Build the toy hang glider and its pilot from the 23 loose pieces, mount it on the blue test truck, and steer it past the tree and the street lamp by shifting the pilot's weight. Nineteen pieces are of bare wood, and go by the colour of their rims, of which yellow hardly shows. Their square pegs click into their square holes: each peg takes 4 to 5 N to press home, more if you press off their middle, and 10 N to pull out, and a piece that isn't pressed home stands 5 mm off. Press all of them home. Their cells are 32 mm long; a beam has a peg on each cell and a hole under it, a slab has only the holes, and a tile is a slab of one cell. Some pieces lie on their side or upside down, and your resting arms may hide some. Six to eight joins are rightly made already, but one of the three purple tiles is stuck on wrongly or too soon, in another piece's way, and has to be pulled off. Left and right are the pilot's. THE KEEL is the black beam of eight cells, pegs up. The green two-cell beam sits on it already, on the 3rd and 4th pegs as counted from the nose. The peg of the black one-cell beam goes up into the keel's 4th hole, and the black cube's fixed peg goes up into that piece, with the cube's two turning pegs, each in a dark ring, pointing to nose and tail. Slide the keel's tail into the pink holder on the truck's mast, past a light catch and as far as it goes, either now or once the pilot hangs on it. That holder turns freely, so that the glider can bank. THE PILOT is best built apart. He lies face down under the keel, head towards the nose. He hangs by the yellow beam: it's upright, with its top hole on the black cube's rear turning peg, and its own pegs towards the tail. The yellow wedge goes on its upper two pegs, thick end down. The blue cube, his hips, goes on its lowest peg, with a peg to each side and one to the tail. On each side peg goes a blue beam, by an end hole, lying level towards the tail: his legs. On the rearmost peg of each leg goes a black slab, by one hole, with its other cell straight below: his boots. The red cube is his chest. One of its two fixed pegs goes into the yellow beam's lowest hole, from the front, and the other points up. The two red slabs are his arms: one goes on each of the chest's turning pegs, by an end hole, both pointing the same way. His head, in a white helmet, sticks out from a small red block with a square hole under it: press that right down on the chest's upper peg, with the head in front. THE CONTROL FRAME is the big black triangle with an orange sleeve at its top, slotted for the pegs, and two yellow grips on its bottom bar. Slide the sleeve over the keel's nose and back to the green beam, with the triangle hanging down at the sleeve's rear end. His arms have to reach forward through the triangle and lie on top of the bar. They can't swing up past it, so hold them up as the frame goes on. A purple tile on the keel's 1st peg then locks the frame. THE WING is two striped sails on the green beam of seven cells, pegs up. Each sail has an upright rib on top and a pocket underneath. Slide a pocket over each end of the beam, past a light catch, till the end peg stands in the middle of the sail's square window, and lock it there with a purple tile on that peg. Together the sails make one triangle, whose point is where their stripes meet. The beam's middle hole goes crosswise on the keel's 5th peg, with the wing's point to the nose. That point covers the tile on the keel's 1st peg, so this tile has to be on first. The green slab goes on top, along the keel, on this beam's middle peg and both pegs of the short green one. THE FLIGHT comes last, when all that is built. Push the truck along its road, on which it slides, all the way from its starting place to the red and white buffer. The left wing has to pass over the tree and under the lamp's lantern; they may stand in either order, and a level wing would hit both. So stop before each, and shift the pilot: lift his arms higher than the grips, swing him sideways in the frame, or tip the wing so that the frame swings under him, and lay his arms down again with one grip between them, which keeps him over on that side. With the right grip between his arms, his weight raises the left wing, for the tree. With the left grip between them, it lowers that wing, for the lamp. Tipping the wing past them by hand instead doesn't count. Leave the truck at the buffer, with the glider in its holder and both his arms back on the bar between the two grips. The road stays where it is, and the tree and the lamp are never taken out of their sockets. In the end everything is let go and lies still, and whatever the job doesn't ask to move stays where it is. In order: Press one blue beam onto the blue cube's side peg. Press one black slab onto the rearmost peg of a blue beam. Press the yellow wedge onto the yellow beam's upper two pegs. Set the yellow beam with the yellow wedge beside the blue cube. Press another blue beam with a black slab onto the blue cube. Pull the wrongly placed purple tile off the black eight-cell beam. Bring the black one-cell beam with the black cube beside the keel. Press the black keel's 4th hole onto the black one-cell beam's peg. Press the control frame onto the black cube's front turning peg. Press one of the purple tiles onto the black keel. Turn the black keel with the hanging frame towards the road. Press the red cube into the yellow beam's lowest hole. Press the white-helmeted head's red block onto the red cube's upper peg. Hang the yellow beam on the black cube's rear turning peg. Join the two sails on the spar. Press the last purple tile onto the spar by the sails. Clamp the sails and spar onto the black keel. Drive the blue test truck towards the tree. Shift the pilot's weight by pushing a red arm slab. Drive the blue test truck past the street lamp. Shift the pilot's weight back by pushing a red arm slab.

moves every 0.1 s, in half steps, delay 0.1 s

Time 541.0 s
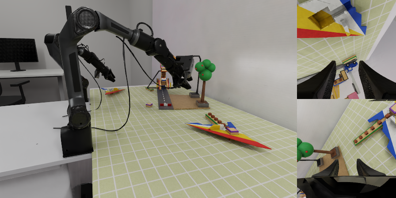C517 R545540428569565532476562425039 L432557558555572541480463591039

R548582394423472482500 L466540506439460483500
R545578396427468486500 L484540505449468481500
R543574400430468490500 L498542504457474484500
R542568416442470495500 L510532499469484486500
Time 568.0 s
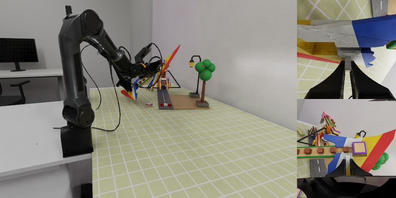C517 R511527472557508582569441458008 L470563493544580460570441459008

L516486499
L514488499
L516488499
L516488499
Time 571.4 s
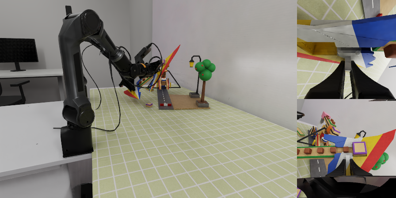C517 R511527472557508582569441458008 L475562490546578457568438461008

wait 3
L502498500
L502496498
L504496498
L504496496
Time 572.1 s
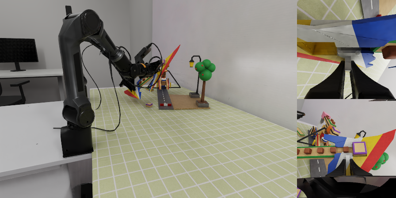C517 R511527472557508582569441458008 L476562490547577458568438461008

L504496496
L502496496
L502496498
L502498498
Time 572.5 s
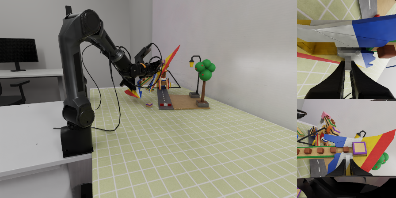C517 R511527472557508582569441458008 L476561490547577457568437461008

hold
hold
hold
hold
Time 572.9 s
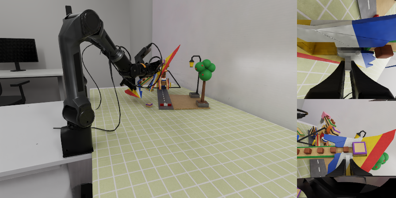C517 R511527472557508582569441458008 L477560489547577458568437461008

L508492496
L517482489
L521478487
L519478485
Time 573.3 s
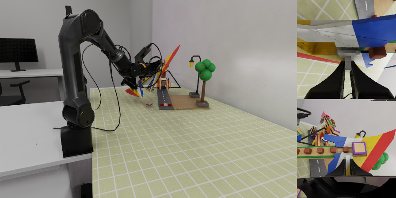C517 R511527472557507582569441458008 L479559489548577458567437461008

L517480485
L517480485
R496504500 L519478485
R494504502 L521474483
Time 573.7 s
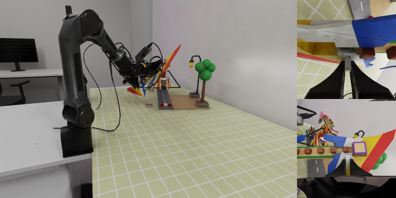C517 R512527472558507581568441457008 L482557487547578459569439461008

R490506505 L523468479
R488506507 L525464477
R484506509498494502494 L525462475498502494493
R479508513496492502494 L527458473496500494493
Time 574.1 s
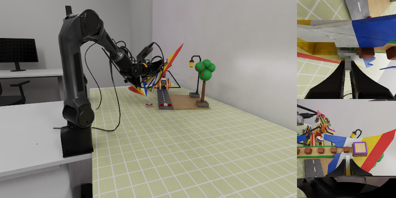C517 R514526470560506580567441454008 L484555487545580460569441459008

R467526522492488504494 L529450473495500488493
R454542530488484507494 L531444476495500484493
R450546531486484507494 L529446475495500484493
R446556533482482509494 L531442474493500482493
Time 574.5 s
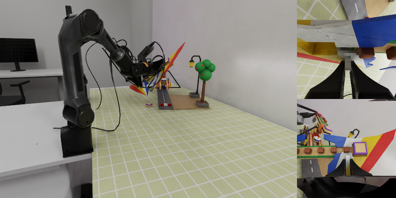C517 R516525469561505579566441452008 L486554486544581461569441458008

R442562535480480509494 L536436472493500478493
R438568537477478511494 L537432472493498478493
R436572539477478511494 L539430472493498476493
R434576539475478511494 L539428472493498474493
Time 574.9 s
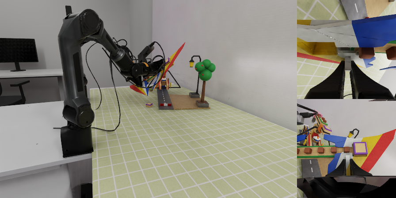C517 R516525469562505579566442452008 L486554486544581461569442457007

R430580540473476511494 L542424470491498474493
R428584542471476513494 L544422470491498472493
R426590542471474513494 L546418470492498470493
R424588542471474513494 L546418470492498470493
R426586542471476513494 L546418470492498470493
R426586542471476513494 L546418470492498470493
R426586542471474513494 L546418470492498470493
R426586542471474513494 L544418470492498470493
R426586542471474513494 L544418470492498470493
R426586542471476513494 L546418470492498470493
R426586542471476513494 L546418470492498470493
R426586542471474513494 L544418470492498470493
R448546531486482505494 L519464483495502484493
R471504519498490500494 L494508496496504498493
R469510520496488500494 L505498488
R467516522494488502494 L515486483
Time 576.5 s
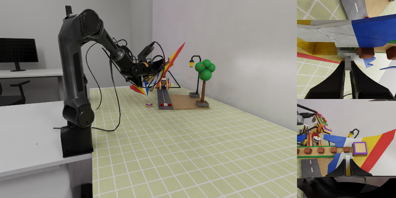C517 R516525469561505579566441452007 L486554486544581460569441457007

R467516520496488502494 L521478479
R467516522496488502494 L527470475
R465516524496488502494 L530466471
R461516528494486502494 L532460470
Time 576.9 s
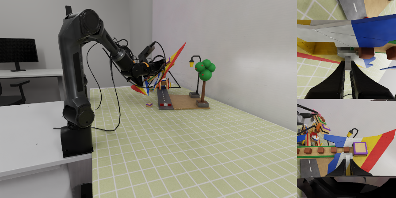C517 R517525468563504578565442451008 L487554486543581461569442456007

R444538537488480505494 L538448468497500488493
R430560546482476509494 L544432464493498480493
R415578554475472511494 L548420462491498472493
R403596559469468514494 L556406461492498466493
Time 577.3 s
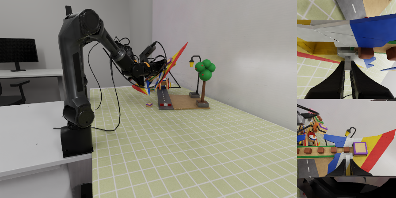C517 R518525467564504577564443449008 L489553486541583462569445453008

R397604561465466516494 L558400459492498462493
R393612563463464516494 L560396459490498459493
R393610563463464516494 L558398459488496459493
R393608561465464516494 L558398459488496459493
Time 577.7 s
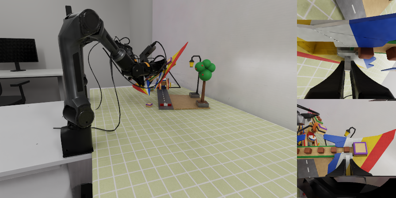C517 R518524467564504576564443449008 L489553486541584463569445453008

R393608561465464516494 L558398459488496459493
R395608561465464516494 L558398459488498459493
R395608561465464516494 L558398459488498459493
R395608561465464516494 L558398459490498459493
R393608561465464516494 L558398459490496459493
R395608561465464516494 L558398459488496459493
R424558546480474507494 L523456479493500480493
R454506532496484500494 L490514499496502498493
R452512534494482500494 L499502490
R450514533494482500494 L513486483496502494493
R452512532494482500494 L523474477498502494493
R452512532494482498494 L529466473498502494493
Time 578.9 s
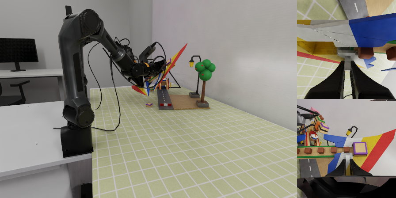C517 R518526467564506577565443450008 L488554486540583462570445454008

R452512534494482498494 L534462470498502492493
R448512537494480498494 L536458466496500492493
R429540548484474503494 L544442462495500482493
R413566560476470509494 L550424459491500472493
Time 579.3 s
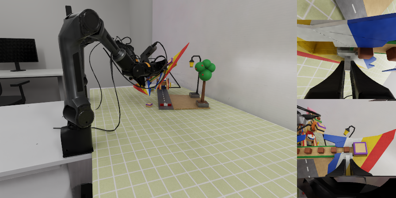C517 R519525466565504576564444448008 L490553485538585464570448451008

R396590567469464512494 L558406455490500463493
R382612572463460516494 L567390449490500455493
R374622572461458518494 L569382449488500451493
R368630573457456518494 L573376448489500449493
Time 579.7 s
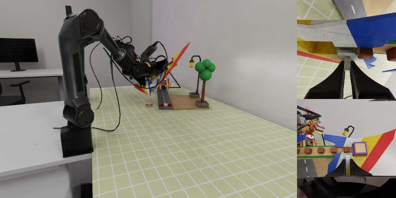C517 R520524466566504575564444447008 L491553486537586465570449450008

R368628573457456518494 L571376448489500449493
R370626571459456518494 L571378448487500449493
R370628571459456518494 L571378448487500449493
R370628571459456518494 L571378448487500449493
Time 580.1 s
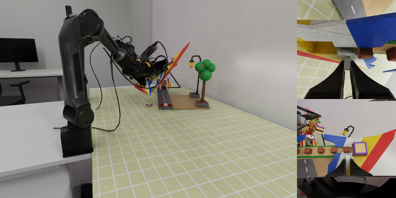C517 R520524466566504575564444447008 L491553486537586465570449450008

R370626571459456518494 L571378448487500449493
R370628571459456518494 L571378448487500449492
R370628571459456518494 L571378448487500449492
R370626571459456518494 L569378447487500449492
R407564555478468507494 L528448471491500476492
R444504537496480496494 L484518497494500500492
R442510541494480496494 L495506490
R442514541492478498494 L513486483496500496492
R446508539492480496494 L525474477498500494492
R446508537494480496494 L532466472498500494492
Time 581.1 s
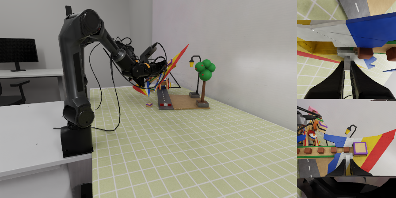C517 R519526467565506576565444449008 L489554486536586464571450451008

R444508539492480496494 L536462468496500492492
R442510541492478496494 L540458464495500490492
R421540554482472501494 L550438459493500478492
R400570567474464507494 L561416453490500465492
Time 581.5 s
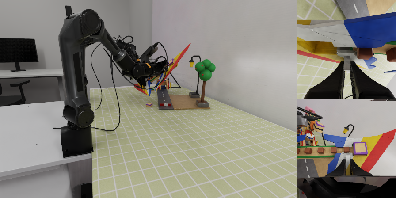C517 R520526465566505575564445447008 L491553485533588466571453448008

R380598574465458512494 L569396447488498455492
R364624581457454516494 L579376440487500447492
R356634581455452518494 L581366438485500443492
R348644582451448519494 L585358436485500439492
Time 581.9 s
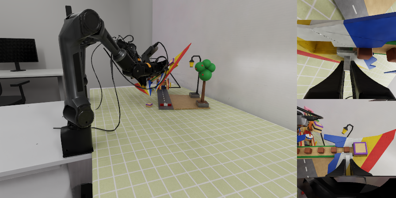C517 R521525465567504574564445446008 L492553486533588467571453447008

R348644582451448519494 L583360436485500439492
R350642580453450520494 L581362436483500441492
R350642580453450520494 L581362436483500441492
R350642580453450520494 L583362436483500441492
R350642580453450520494 L581362436483500441492
R350642580453450520494 L581362436483500441492
R348642580453448520494 L581362436483500441492
R350642580453448520494 L581362436483500441492
R350642580453450520494 L581362436483500441492
R350642580453450520494 L581362436483500441492
R350642580453450520494 L581362436483500441492
R350642580453450520494 L581362436483500441492
R350642580453450520494 L581362436483500441492
R350642580453450520494 L581362436483500441492
R350642580453450520494 L581362436483500441492
R350640580453450520494 L583360436483500441492
R350642580453450520494 L581362436483500441492
R350642580453450520494 L581362436483500441492
R350642580453448520494 L581362436483500441492
R350642580453448520494 L581362436483500441492
R350642580453450520494 L581360436483500441492
R500500500500500500494 L500500500500500500492
hold
R487514511494494502494 L506488494
R485518513494494502494 L508486492498500494492
R483518513494494502494 L508486492498500494492
R483524515492492504494 L511482491498502492492
R481530515490492505494 L511478491499504488492
R479534515490492505494 L513474489499504486492
R479540517488492507494 L515470487499506484492
R479540517488492507494 L515472487499506484492
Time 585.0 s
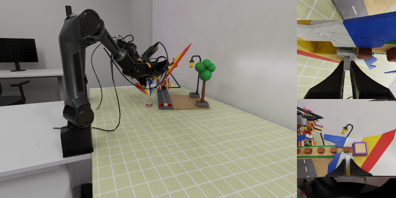C517 R521525465567505574564446446008 L492553486533589467570454446008

R477544517488490509494 L515468487499508482492
R475550519486490509494 L517464485499508480492
R475550519486490509494 L517464485497506482492
R475548519486490507494 L515464485497504482493
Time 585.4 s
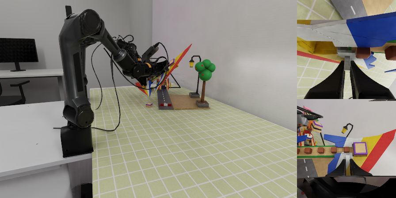C517 R521526465567505574564447445008 L492553486534588467568453444008

R475546519486490507494 L515466485497504484493
R475544517486490507494 L513466487497504484493
R479540513486492505494 L511470489497502486493
R479538513486492505494 L511470491499502488493
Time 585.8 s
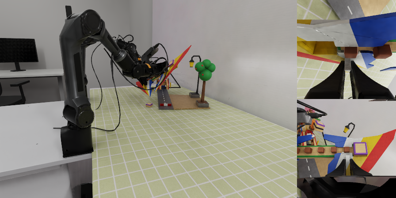C517 R520527466566507575566447446008 L493552485536587466567451444008

R481536511486492505494 L509474490499504488493
R484536509488494505494 L506474492499504490493
R484534509488494503494 L506474492501504490493
R484532509488494503494 L508476494501502490493
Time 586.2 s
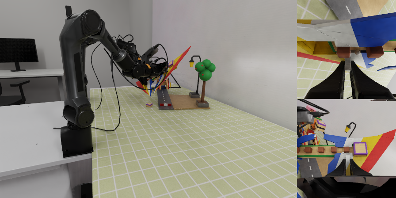C517 R520528466566508575567448447008 L493551484536587466567450444008

R484532509488494503494 L506476494501502490493
R484532509488494503494 L508474494501504490493
R486532507488494501494 L508476494501504490493
R486532507488494501494 L508476494501504488493
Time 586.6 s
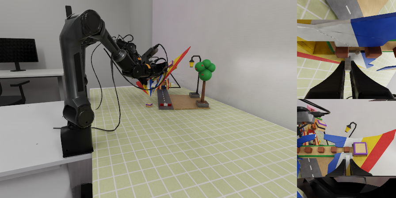C517 R519528467565508575567448447008 L493551484536587466567450445007

R486530507488494501494 L508474494501504488493
R486530507488494501494 L508476494501504488493
R486530507488494501494 L508476494501504488493
R486530507488494501494 L508476494501504488493
R488530507488494501494 L508476494501504490493
R488528505490494501494 L508476494501504488493
R488526505490496501494 L508476496501504490493
R488526505490496501494 L506476496501504490493
R488526505490496501494 L508476496501504488493
R488526505490496501494 L508476496501504490493
R488526505490496501494 L508476496501504490493
R488526505490496501494 L508476496501504490493
R488528507490496503494 L512472491501504488493
R488526507490496503494 L517466487499504486493
R486526507492494504494 L521462483499504486493
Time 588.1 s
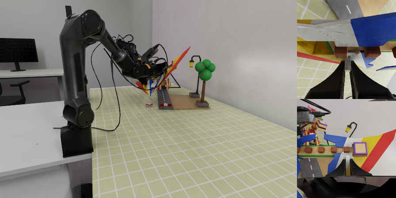C517 R519528467565508576567448448008 L493551484536587466567450445007

R486526507492494504494 L525458481499504486493
R486526507492496506494 L527456479499504486493
R490526505492496504494 L525462483499502488493
R494526504492498504494 L523468487499502488493
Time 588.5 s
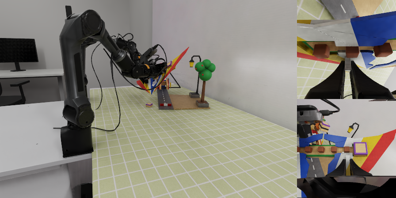C517 R518528468564509577568448449008 L494549482537586465566449446007

R494526504494498506494 L525466487499502486493
R492526504492498506494 L527464483499502486493
R492528504492498506494 L527462481499502484493
R490528505492496506494 L525462483499502484493
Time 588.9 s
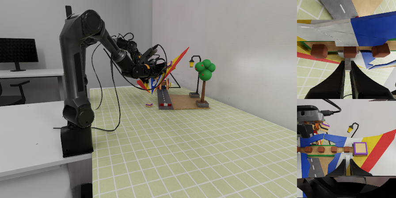C517 R518528468564509576568448449008 L495548482537586465567449446007

R490526505492496506494 L523464483499502484493
R490526505494496506494 L523464483499504484493
R490526505494496504494 L523464483499504484493
R490524507494496504494 L523464483497504484493
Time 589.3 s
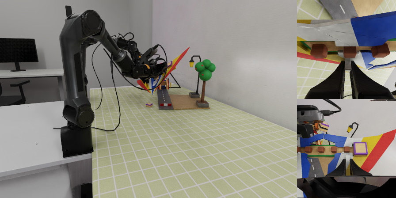C517 R518528467564509576568448448008 L495548482537586465567449446007

R488526507492496506494 L523464483497504484493
R488528507492496506494 L521464485499504484493
R488528507492496506494 L521464485499504484493
R488526507492496504494 L521464483499504484493
R488524507492494504494 L519470487499502486493
R486522509492494504494 L515474489497502490493
R486522509492494504494 L513476489497502490493
R486520509494494504494 L511480491498502492493
R483518511494494502494 L508484494498500494493
R483518511494494502494 L508482492498500494517
R484520509494494502494 L508482492498500492517
R486518509494494504494 L510482493498500492512
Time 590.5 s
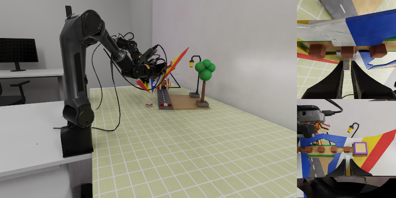C517 R517529468563509577569447450007 L495548481536586465567450446017

R494514504 L512482499496498492500
R496514502 L512482499496498492500
R496514502 L514482499496498492500
R496514502 L514480499496496492500
